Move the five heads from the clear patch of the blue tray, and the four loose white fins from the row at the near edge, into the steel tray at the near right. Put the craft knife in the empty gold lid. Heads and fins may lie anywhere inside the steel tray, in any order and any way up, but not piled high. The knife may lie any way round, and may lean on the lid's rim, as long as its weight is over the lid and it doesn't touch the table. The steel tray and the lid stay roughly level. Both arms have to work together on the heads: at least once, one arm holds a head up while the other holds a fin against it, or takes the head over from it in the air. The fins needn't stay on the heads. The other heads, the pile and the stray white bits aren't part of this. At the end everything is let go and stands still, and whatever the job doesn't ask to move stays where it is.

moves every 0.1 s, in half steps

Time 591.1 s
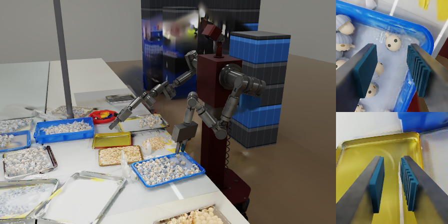C520 R406694702429565472481521596017e496642777 L517698628480598509573509567033e573669632

R576518472498502476500e500494494
R617528464498500463500e501492492
R659532460503496456500e502490488
R693532468509492450500e503488486
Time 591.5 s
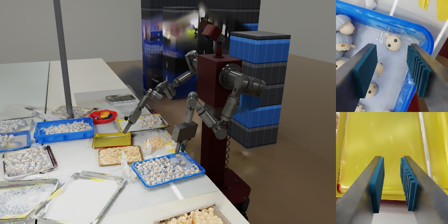C520 R435700694451583473488524596017e496640775 L517698628480598509573509567033e573669632

R715528487518486449500e502486484
R724518509527480450500e502486484
R717508534531474456500e504486484
R694498553533472463500e502490488
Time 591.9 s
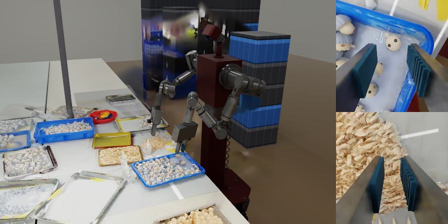C520 R476703696483597483481513597017e497637771 L517698628480598509573509567033e573669632

R657492565532474471500e502490490
R613488558524478481500e501492492
R563490538514486490500e501496496
R522496514506494496500e501498498
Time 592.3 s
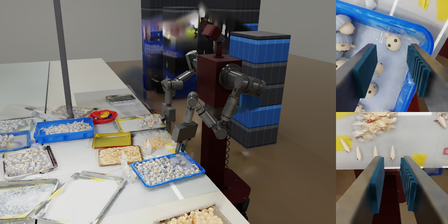C520 R502701707500600500467500594017e497636770 L517698628480598509573509567033e573669632

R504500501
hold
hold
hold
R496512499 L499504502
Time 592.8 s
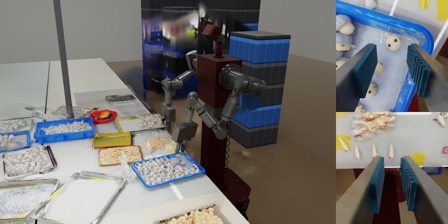C520 R501701707500600500467500594017e497636769 L517698628481598509573509567033e573669632

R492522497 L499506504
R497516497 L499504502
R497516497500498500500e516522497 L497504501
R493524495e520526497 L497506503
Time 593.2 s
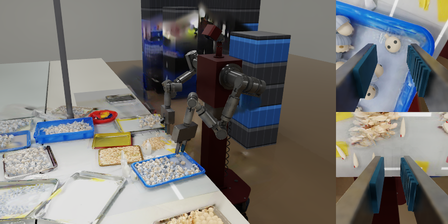C520 R500705706499600500466500594017e499638769 L516699629480598509573509567033e574670632

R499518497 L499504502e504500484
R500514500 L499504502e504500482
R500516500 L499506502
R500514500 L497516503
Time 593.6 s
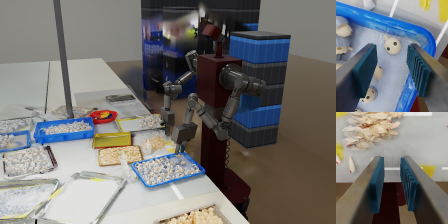C520 R500708706500600500466500594017e501640769 L516700629480598509573509567033e575670631

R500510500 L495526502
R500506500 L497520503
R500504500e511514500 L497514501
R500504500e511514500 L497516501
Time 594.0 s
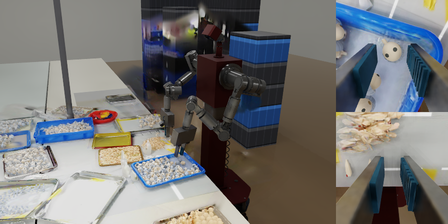C520 R499709706500600500466500594017e502642769 L515704630480598509573509568033e577671631

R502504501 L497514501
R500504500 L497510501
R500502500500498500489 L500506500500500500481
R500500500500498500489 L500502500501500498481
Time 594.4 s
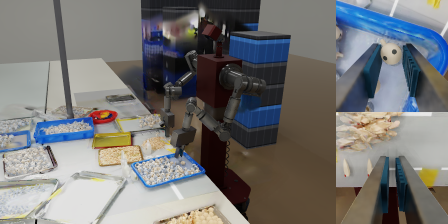C520 R499710706500600500465500594004e502642769 L515706630480598509573509568022e578672631

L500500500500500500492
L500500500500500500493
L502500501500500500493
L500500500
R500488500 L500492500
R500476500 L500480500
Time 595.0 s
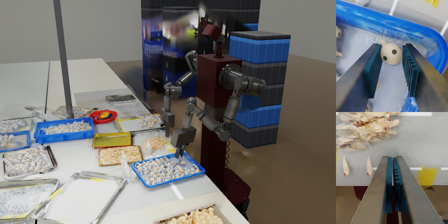C520 R500709707500600501465499594002e502642769 L515705629481598508573508568022e578672631

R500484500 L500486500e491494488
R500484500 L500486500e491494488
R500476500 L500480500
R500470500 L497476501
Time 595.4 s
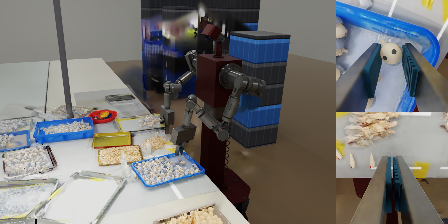C520 R500705707500600501465499594002e501641768 L516702629481598508573508568022e576670629

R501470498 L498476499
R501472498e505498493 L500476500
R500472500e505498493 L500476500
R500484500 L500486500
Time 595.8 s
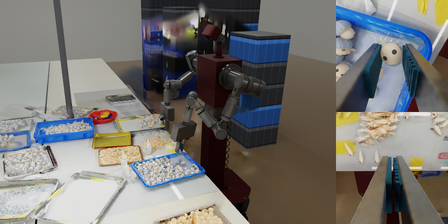C520 R500699706500600500465500594002e501639767 L516697630481598508574508567022e573669629

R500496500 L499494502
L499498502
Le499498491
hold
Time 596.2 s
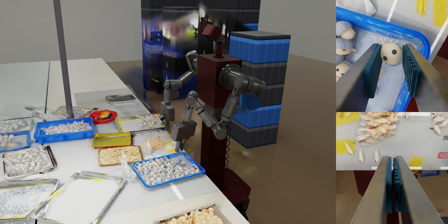C520 R500699706500600500465500594002e501639767 L516697630481598509573508568022e572668629

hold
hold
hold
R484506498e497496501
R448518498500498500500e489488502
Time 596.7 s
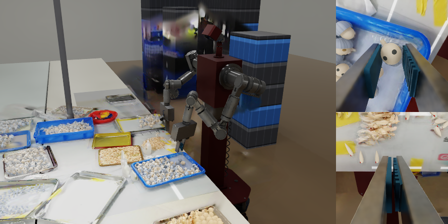C520 R498700706501600500464500593002e501638767 L516697630481598509573508568022e572668629

R419524500e483480505
R429518502e486482503
R468506501e496492501
R494500500
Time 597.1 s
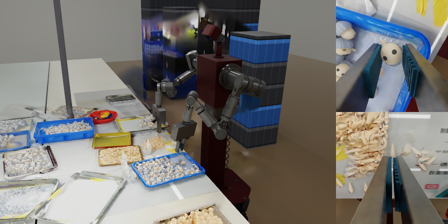C520 R486703707500600501464500593002e499636768 L516697630481598509573508568022e572668629

hold
hold
hold
R496508501500498500514
R490518498500498500514
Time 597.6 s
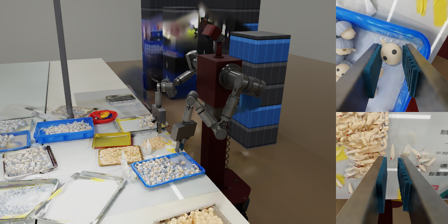C520 R485703706500600500464500593013e499636768 L516697630481598509573508568022e572668629

R489520496500500500505
R489520496
R494520498
R500520500
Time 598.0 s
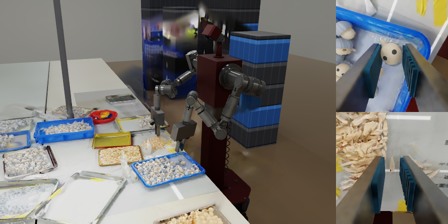C520 R483707706500600500464500593016e500636767 L516697630481598509573508568022e572668629

R500514500
R500510500
R500508500
R500506500
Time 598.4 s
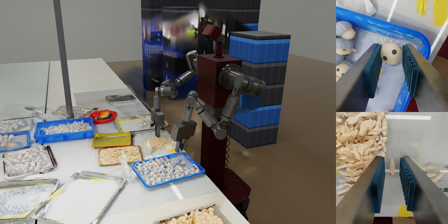C520 R483709706500600500464500593016e500637767 L516697630481598509573508568022e572668629

R500504500
hold
R500502500500498500490
R500502500500498500490
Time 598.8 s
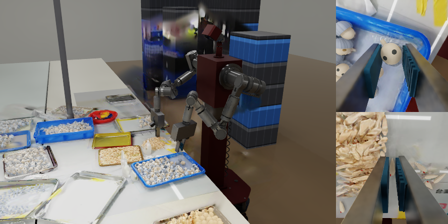C520 R483710706500600500463500593005e500637767 L516697630481598509573508568022e572668629

hold
hold
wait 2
R500488500
R500476500
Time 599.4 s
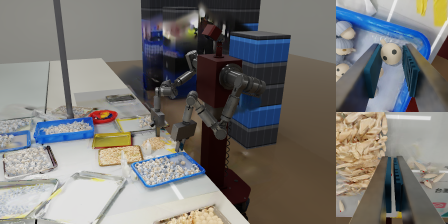C520 R484709706500600500463500593003e500637767 L516697630481598509573508568022e572668629

R500480500
R500480500
R500474500
R500478500
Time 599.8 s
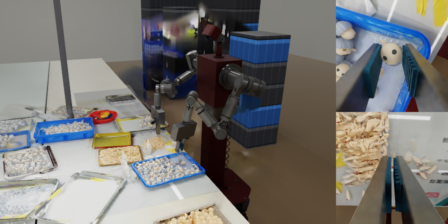C520 R484704706500600501462500593002e499635767 L516697630481598509573508568022e572668629

R500480500e503500497
R498474499e501498496
R500480500
R500492500
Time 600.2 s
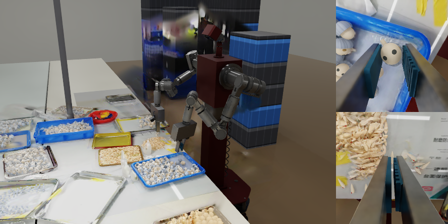C520 R484700706500600501463499593002e499635766 L516697630481598509573508568022e572668629

hold
hold
hold
R501512503500502500512
R503522503500502500512
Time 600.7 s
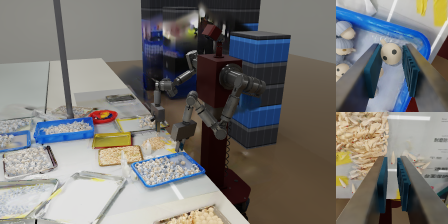C520 R484701706500600500463500593012e499635766 L516697630481598509573508568022e572668629

R504516501
R505520504
R505526504
R503520503
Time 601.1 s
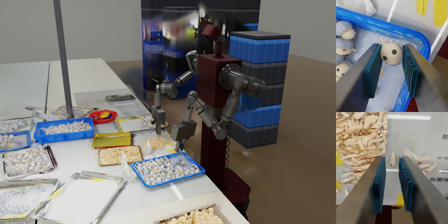C520 R485705706500600500463500593014e500637767 L516697630481598509573508568022e572668629

R501516503
R500518500
R500516500
R500512500
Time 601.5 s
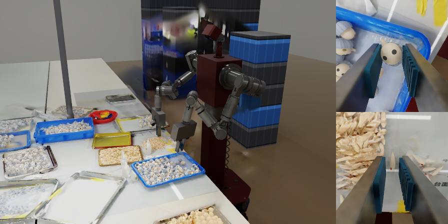C520 R485709707500600500464500593014e501639768 L516697630481598509573508568022e572668629

R499508502
R502506501
R499504504
R497502508
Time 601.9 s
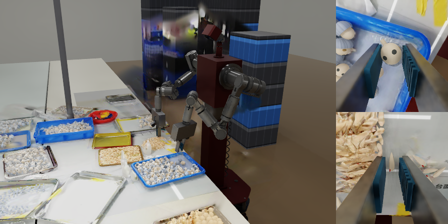C520 R485710707500600500464500593014e501640768 L516697630481598509573508568022e572668629

R498502506
R499504502
R500502500500500500492
R500500500500500500492
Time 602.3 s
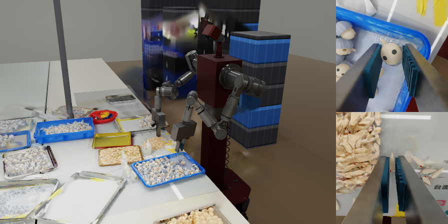C520 R485710708500600500463500593005e501640769 L516697630481598509573508568022e572668629

hold
hold
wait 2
R500488500
R500476500
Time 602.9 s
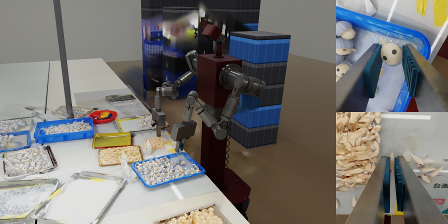C520 R485709708500600500463500593004e500640769 L516697630481598509573508568022e572668629

R500478500
R498478499
R500474500
R500478500
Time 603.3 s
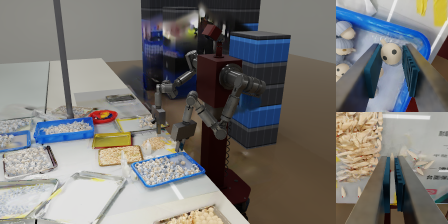C520 R485704708500600501463500593004e499638769 L516697630481598509573508568022e572668629

R500478500
R500474500
R500478500
R500490500
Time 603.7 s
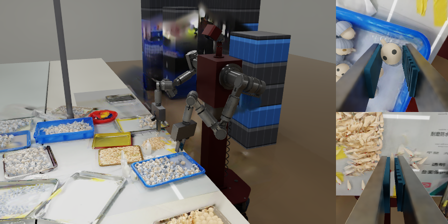C520 R485700708500600501463500593004e498636768 L516697630481598509573508568022e572668629

hold
hold
hold
R473498509501508504500e496500505
R408494541502530511500e484502522
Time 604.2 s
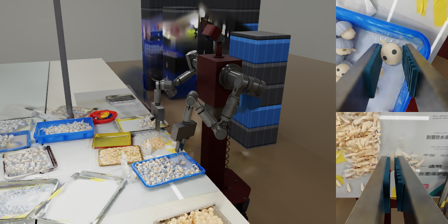C520 R480700710498600501468499595004e497636770 L516697630481598509573508568022e572668629

R338488588503554520500e472504541
R306484636508568524500e466504554
R317482665511570523500e467502556
R358484657512560519500e473502550
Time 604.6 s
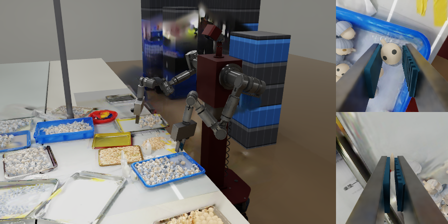C520 R443697738484598512516491598004e491637779 L516697630481598509573508568022e572668629

R416490610509538512500e484500532
R469494544502514505500e493502514
R493498508
R500500500
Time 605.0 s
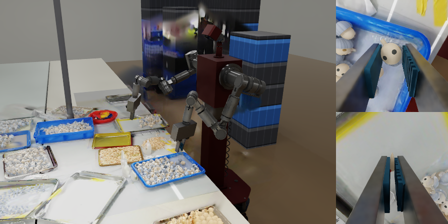C520 R436695748482597516527489596004e489637783 L516697630481598509573508568022e572668629

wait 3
L495502502e497498501
L482502515501500503490e495498502
L464504529504502506490e492496505
L447506547505504508490e488496509
